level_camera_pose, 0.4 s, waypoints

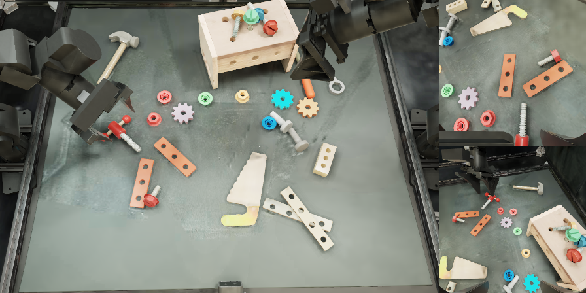R 153 519 396, -74 66 16, 20 -1 98, 74. L -201 681 346, 61 76 -25, -59 22 -78, 74. Camera 758, 2 92 40, 100 -2 0
R538630349426566516520499598074 L450670336561576475441522422074

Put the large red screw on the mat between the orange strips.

L450668338563575479443526422074
